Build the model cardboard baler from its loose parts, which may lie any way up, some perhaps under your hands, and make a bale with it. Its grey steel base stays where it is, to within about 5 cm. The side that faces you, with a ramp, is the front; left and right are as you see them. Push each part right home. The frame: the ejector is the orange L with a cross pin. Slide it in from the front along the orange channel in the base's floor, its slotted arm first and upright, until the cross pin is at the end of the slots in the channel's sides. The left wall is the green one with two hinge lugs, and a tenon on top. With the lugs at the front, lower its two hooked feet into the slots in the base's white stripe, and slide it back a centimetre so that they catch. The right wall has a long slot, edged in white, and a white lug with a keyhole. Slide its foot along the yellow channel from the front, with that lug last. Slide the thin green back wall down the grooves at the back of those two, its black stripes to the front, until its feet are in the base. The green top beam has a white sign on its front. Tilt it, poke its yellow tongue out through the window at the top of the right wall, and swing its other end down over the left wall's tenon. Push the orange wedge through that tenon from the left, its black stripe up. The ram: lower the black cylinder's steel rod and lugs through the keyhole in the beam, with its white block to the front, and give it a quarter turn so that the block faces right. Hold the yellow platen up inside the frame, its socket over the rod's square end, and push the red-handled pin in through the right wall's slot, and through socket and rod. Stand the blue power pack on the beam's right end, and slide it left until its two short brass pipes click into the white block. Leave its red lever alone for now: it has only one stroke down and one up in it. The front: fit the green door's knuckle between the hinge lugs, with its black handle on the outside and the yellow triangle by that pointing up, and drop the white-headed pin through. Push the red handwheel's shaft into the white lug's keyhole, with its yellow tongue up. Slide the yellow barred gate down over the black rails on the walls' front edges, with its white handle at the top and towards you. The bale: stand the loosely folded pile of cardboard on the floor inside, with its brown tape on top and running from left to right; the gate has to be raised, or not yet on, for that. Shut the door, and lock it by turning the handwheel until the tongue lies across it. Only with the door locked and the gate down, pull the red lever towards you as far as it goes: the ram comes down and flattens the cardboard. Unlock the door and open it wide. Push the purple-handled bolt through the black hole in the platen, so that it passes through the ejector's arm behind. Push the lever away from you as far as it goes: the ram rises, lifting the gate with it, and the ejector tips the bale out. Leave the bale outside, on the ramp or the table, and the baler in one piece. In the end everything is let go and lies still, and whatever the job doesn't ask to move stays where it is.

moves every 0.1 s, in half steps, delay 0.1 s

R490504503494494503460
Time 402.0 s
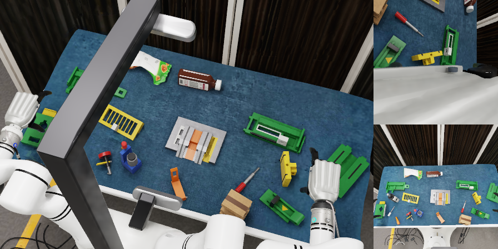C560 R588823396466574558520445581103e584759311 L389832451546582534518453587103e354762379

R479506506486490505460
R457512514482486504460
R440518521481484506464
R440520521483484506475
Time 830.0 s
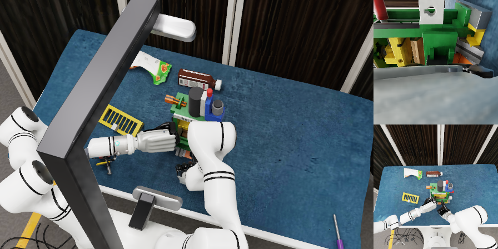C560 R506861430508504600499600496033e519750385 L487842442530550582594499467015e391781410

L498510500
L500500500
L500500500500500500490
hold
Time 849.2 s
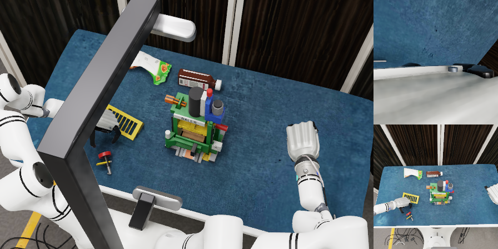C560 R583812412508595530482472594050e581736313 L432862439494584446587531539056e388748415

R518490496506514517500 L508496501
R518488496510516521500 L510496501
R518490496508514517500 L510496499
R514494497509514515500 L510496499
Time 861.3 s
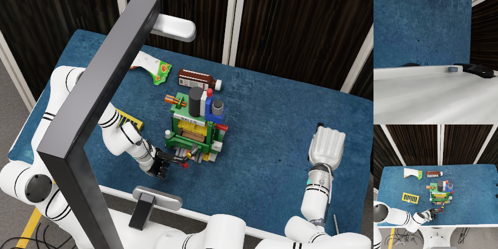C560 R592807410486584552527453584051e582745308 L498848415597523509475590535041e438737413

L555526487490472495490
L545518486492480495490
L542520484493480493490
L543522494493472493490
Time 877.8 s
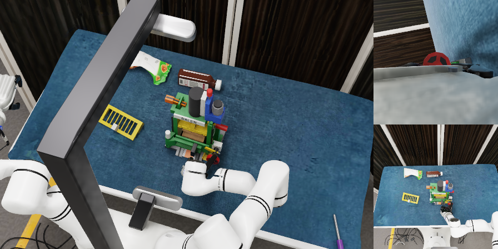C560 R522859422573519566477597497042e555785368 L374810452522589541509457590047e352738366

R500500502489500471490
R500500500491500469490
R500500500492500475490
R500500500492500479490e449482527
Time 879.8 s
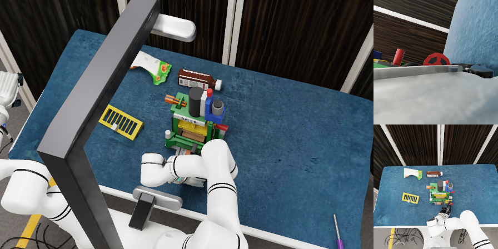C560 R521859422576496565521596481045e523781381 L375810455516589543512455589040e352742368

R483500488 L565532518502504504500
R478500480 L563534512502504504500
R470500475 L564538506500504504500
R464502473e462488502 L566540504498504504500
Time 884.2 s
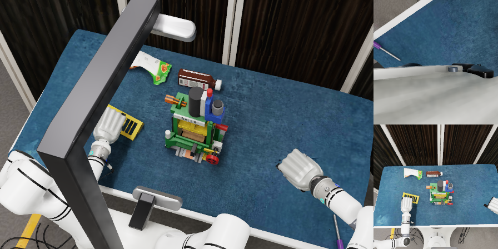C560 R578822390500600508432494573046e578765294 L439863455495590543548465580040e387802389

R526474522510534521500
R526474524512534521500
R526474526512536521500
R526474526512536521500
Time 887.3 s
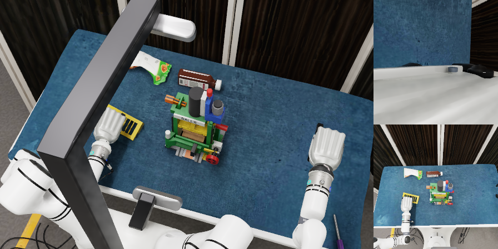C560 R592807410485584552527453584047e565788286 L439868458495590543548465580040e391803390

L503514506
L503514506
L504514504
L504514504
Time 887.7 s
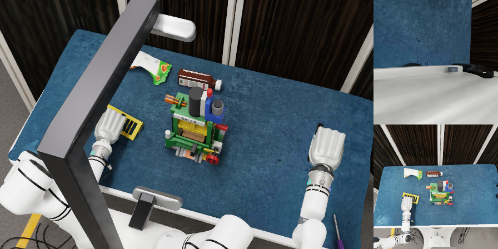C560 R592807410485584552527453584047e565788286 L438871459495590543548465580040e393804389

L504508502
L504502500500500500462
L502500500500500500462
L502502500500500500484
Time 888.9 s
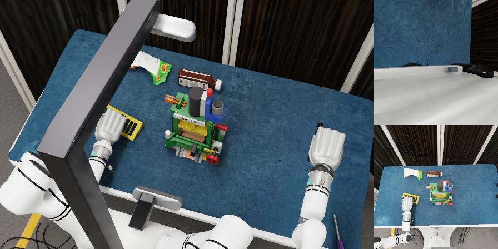C560 R592807410485584552527453584047e565788286 L439871459494590543548465580020e393804390

L504434504493500485490
L508440505484498472490
L514448505479502470490
L520452502475508470490
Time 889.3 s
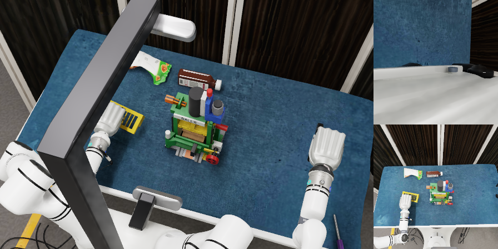C560 R592807410485584552527453584047e565788286 L441860460505593536544466583020e385796394

L520452502475510472490
L524450502474508474490
L524450500472506473490
L524448498470504473490
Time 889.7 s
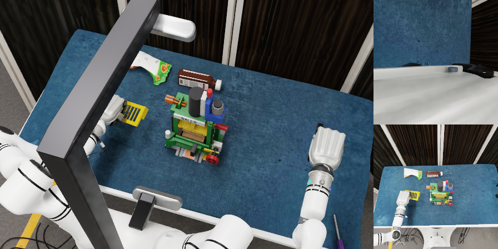C560 R592807410485584552527453584047e565788286 L446851459526595517542473587020e376783399

L520446498470500477490
L520444498468498477490
L520444496468494477490
L516446495470492477490
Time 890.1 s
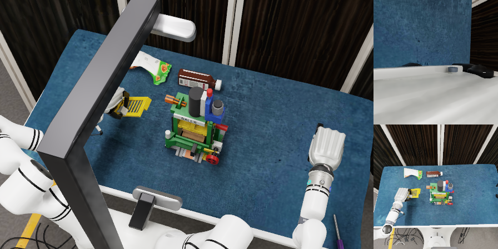C560 R592807410485584552527453584047e565788286 L450841459543590496537486592020e372769403

L519448494472488477490
L515450493472486479490
L517450492472484479490
L515452493472482481490e513430509
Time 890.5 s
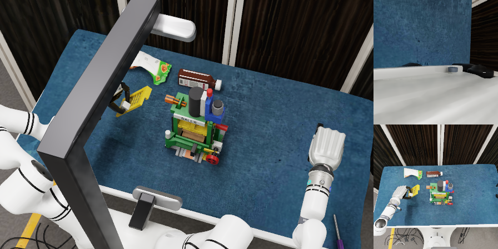C560 R592807410485584552527453584047e565788286 L453832457557580483527502596020e372756405

L515456491472480481490e515436509
L515458489474478481490
L515460487476478482490
L515462487476476482490
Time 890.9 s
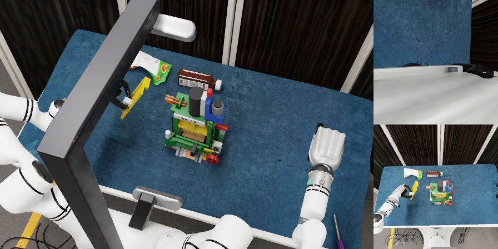C560 R592807410485584552527453584047e565788286 L456824455571567477513519597020e374744406

L515466487476476482490
L515468487475476484490
L517470486475474484490
L519472486478474482490
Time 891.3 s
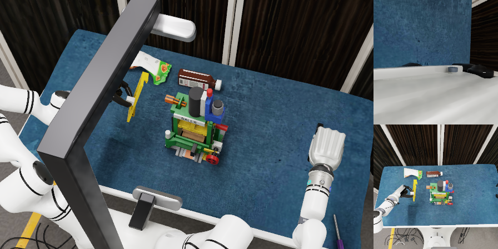C560 R592807410485584552527453584047e565788286 L459817452582553480500536593020e377737406

L520476482478474482490
L520478482477474484490
L522480480477474484490
L524482480480472482490
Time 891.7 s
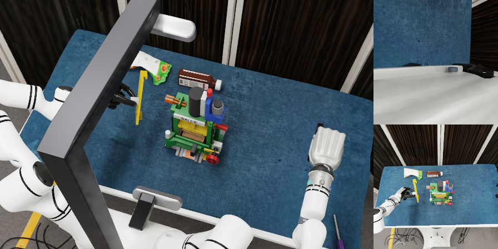C560 R592807410485584552527453584047e565788286 L463813449591539490488552585020e379734407

L524486478479472484490
L528488476477474484490
L530490477478474482490
L530490477480472482490
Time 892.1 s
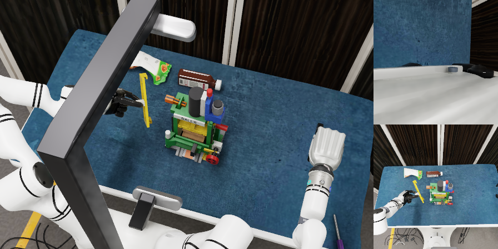C560 R592807410485584552527453584047e565788286 L468810445596526504479566572020e383733409

L530494475479472484490
L535496471479474484490
L535498471481474484490
L537500471482474482490
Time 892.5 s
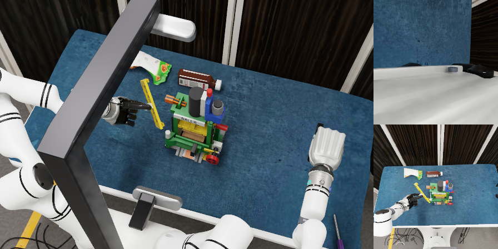C560 R592807410485584552527453584047e565788286 L474808441596516522474579556020e388735413

L539502469482474482490
L539504469481474484490
L541506468481474484490
L541506470482472482490
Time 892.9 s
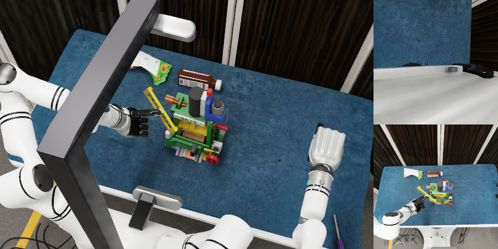C560 R592807410485584552527453584047e565788286 L482808435591508541475589539020e396739417

L543508472482474482490
L545508474484474482490
L544510476484472482490
L545512474484474482490
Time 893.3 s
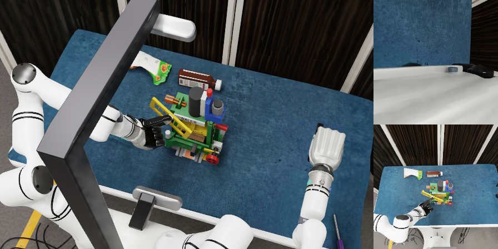C560 R592807410485584552527453584047e565788286 L490810431580503559481596521020e406745420

L544512478484474482490
L542512482486474483490
L527508488491484489490
L521508492493488489490
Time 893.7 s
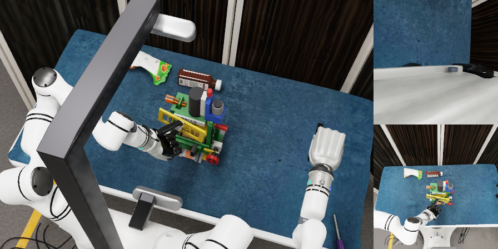C560 R592807410485584552527453584047e565788286 L498812427568501573490599508020e416751420

L520508500491482487490
L516506497495488491490
L514504501495492493490
L511504507495490491490
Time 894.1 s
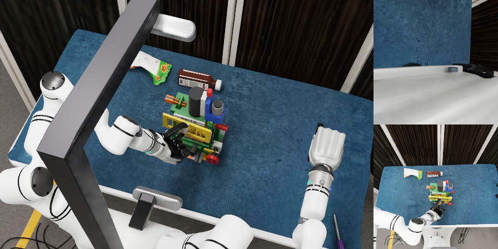C560 R592807410485584552527453584047e565788286 L501814426561500579496600502020e420755420

L510502505497492492490
L505502507
L503500512
L503500516
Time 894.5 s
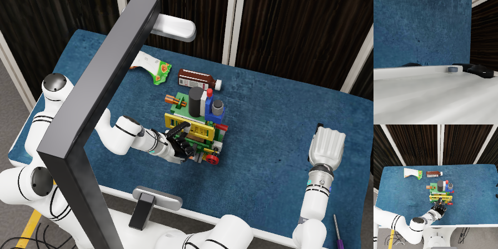C560 R592807410485584552527453584047e565788286 L503814428558499582500600501020e420757420

L503500516
L501500510
L500500504
hold
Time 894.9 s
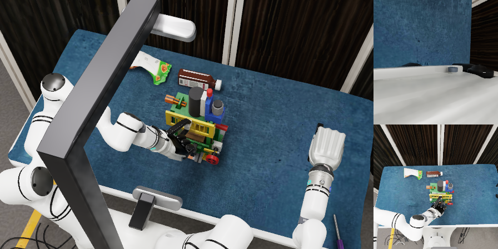C560 R592807410485584552527453584047e565788286 L503814430558500582500600501020e419757420

hold
L501498508
L503498512
L501498512
L501500510500498502490
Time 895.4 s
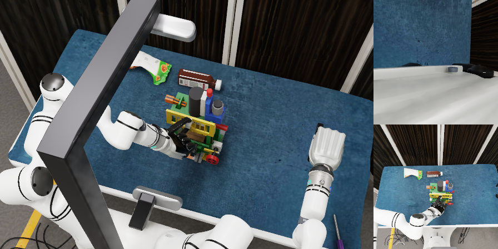C560 R592807410485584552527453584047e565788286 L503814431558499582500600501020e419757420

L503500514
L503498512
L503498510
L505500512
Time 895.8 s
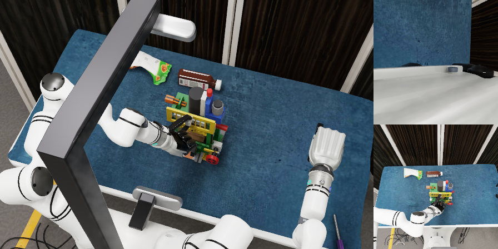C560 R592807410485584552527453584047e565788286 L504814433557500582499600501020e419756420

L503498510
L501498508
L501500506
L501500510
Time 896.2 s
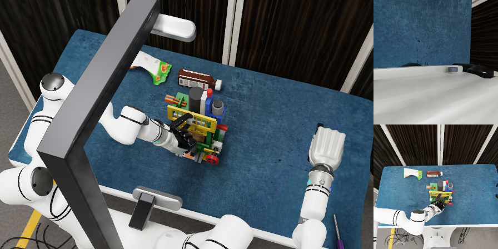C560 R592807410485584552527453584047e565788286 L505814435557500582499600501020e419756420

L501500508
L501500508
L503498508
L501498506
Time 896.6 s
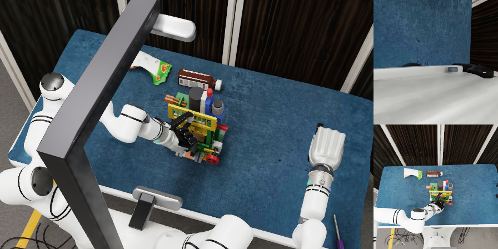C560 R592807410485584552527453584047e565788286 L505814436558500582499600500020e419756420

L499498506
L500500500
hold
hold
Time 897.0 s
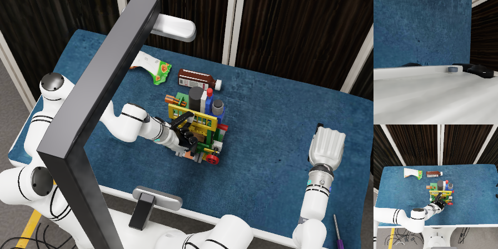C560 R592807410485584552527453584047e565788286 L505814436557501582499600500020e419756420

hold
hold
L496502502
L494502501502500500490
L494506501
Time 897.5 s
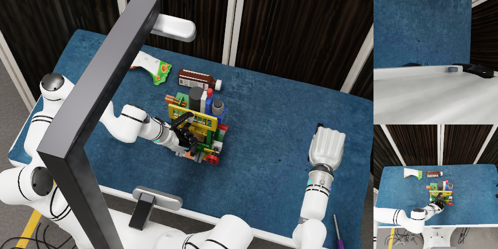C560 R592807410485584552527453584047e565788286 L505814436557500582499600501020e419757420

L496508502
L498510502
L498510502
L498510502
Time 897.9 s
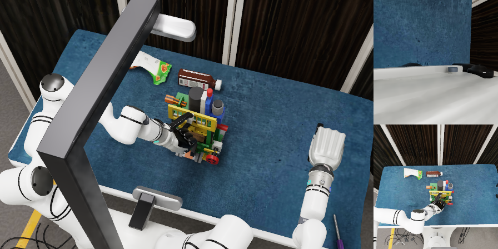C560 R592807410485584552527453584047e565788286 L505815436558499582499600501020e419757420

L498510502
L498510502
L498510502
L498510502
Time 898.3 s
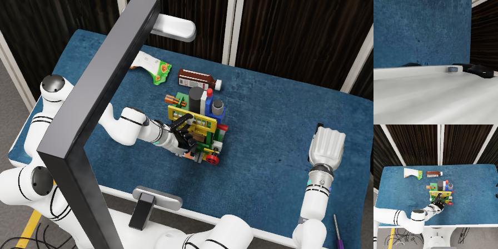C560 R592807410485584552527453584047e565788286 L505817436558499582499600501020e419758420

L498510502
L498508502
L498504502
hold
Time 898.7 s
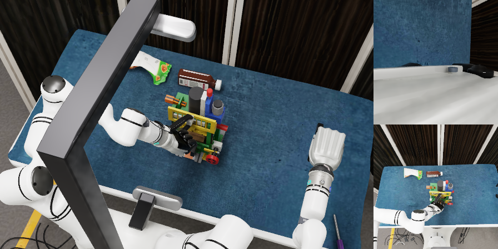C560 R592807410485584552527453584047e565788286 L505818436558499582499600501020e419759420

hold
L498506500
L498508500
L498512500
L500516500
L500514500
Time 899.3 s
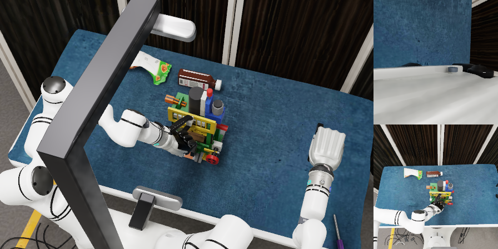C560 R592807410485584552527453584047e565788286 L505820436557499582499600501020e419760420

L498514500
L498514500
L498514500
L500514500
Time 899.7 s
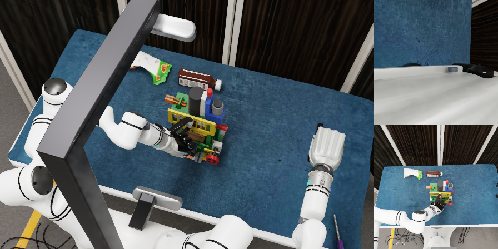C560 R592807410485584552527453584047e565788286 L504822436557499582499600501020e419762420

L500516500
L498514500
L498514500
L500516500
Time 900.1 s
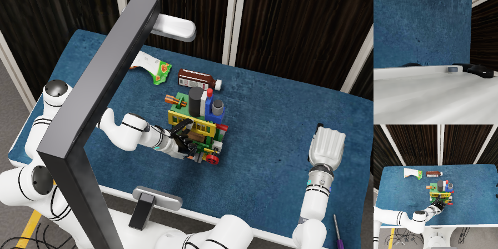C560 R592807410485584552527453584048e565788286 L505824436557499582499600501020e419764420

L500514500
L498514500
L498516500
L498514500
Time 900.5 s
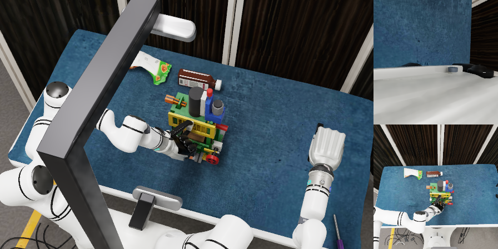C560 R592807410485584552527453584048e565788286 L505827436557499582499600501020e419765419

L500514500
L500516500
L498514500
L498514500
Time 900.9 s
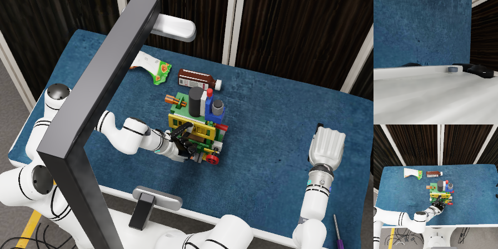C560 R592807410485584552527453584048e565788286 L505830436557499582499600501020e419767419

L500516500
L500514500
L498514500
L498516500
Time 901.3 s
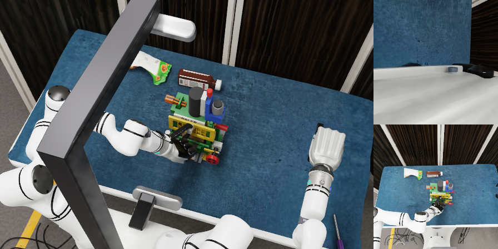C560 R592807410485584552527453584048e565788286 L505832436557499582499600501020e418769419

L498514500
L500514500
L500516500
L498514500
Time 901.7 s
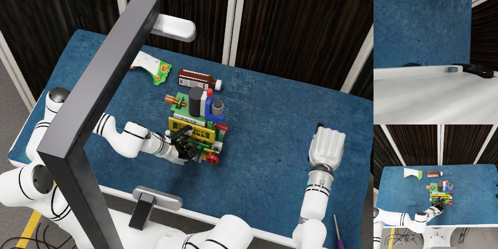C560 R592807410485584552527453584048e565788286 L505835436557499582499600501020e418770418

L498514500
L500516500
L500514500
L498510500
